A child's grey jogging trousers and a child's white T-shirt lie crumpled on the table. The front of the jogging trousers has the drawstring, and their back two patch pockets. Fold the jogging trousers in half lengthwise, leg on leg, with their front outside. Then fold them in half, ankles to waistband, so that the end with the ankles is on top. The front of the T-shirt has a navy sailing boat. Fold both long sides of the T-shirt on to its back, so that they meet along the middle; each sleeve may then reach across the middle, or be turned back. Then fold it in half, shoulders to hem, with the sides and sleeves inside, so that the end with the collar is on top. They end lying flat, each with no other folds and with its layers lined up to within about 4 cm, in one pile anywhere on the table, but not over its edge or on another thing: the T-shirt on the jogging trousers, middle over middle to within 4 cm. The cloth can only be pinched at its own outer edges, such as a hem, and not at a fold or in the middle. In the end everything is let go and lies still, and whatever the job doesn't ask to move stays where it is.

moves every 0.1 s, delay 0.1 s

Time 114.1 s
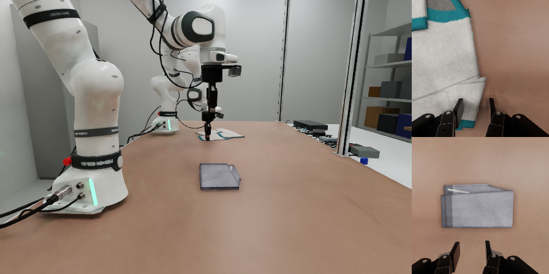C513 R504530460500600500506500400040e411419398 L502586615499600499512499401039e454423647

L500500500500500500460
L500500500500500500460
L500501500500500500461
L497503499500501500474
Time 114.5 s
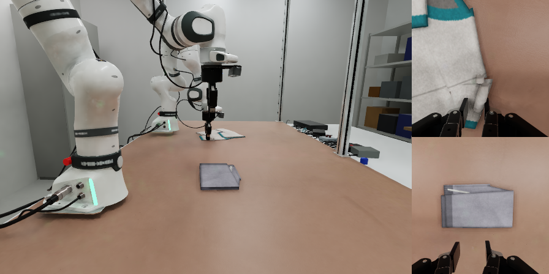C513 R504530460500600500506500400040e411419398 L503585615499600498513498401012e454423648

L497504500501501500488
L498503501501500500488
L499503503501500500488
L500503503
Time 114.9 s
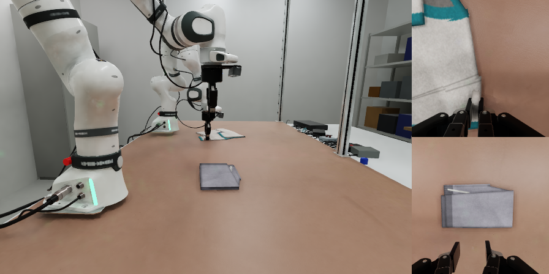C513 R504530460500600500506500400040e411419398 L502586614499600498512499401012e454423648

L500503502
L500503502
L500502502
L500502502
L500502502
L500502502
L501502502
L501502502
L501502502
L501502502
L501502502
L501501502
R500499500500499499500 L501500502
R502496505502495498500 L501493502
R503493509503491496500 L501487502
R507486517506484493520 L501472502
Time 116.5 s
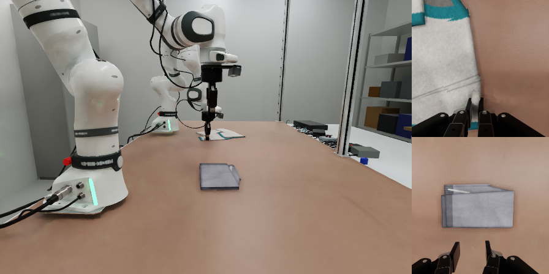C513 R504530461500600501507500400040e411419398 L502586615499600500511500401012e453422649

R510481523509478490520 L500458502499500501490
R511476528512473488520 L498436499497501504490
R510473530513471487508 L494419495495503507490
R509473529514471487500 L493405493495506510490
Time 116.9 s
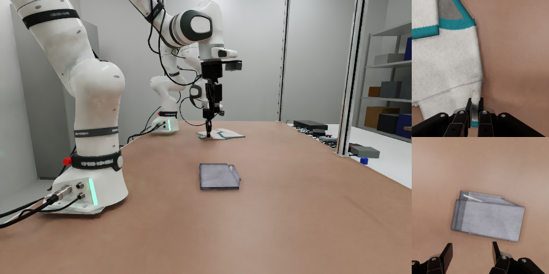C513 R508524470510599509530506405060e411420396 L504577617498600506509506401012e450419659

R507475527514472488500 L494398493495509512490
R505479522512476490500 L497395495496512514490
R504484519511479491500 L499396497497516516490
R503486516510481492500 L501399499498519517490
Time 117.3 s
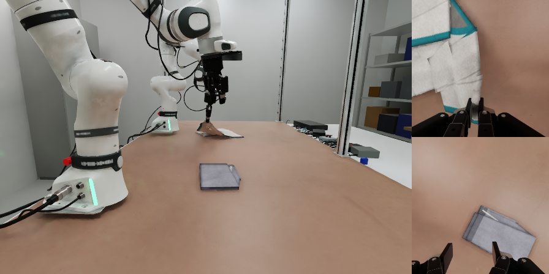C513 R511517478516596522553510416060e411421392 L502550617484598507498506400012e443416680

R502487516509482492500 L501402498498520518490
R502488515509482493500 L499404496498520519490
R502487516509483493500 L497404492498520520490
R503486519510482493500 L495406489498521520490
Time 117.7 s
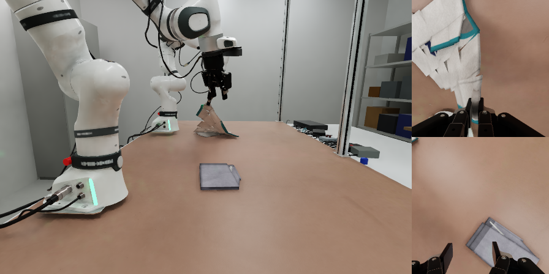C513 R513514483518593531567511426060e413421389 L503524621470594515478508403012e441416686

R504485521510482492500 L497409488498521519490
R505483528510481492500 L499410489499524517490
R506481533510480491500 L500409489500526516490
R508480541510479490500 L500407490501530515490
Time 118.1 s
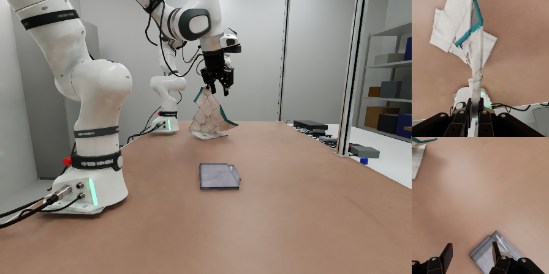C513 R514509491518589542579512440060e417421387 L502499622461588526457507410012e443416681

R511480546510478490500 L501405490501532513490
R514481552510476489500 L502406492502533511490
R518482556510476488500 L504407496502533508490
R521482561510475487500 L504411498502532507490
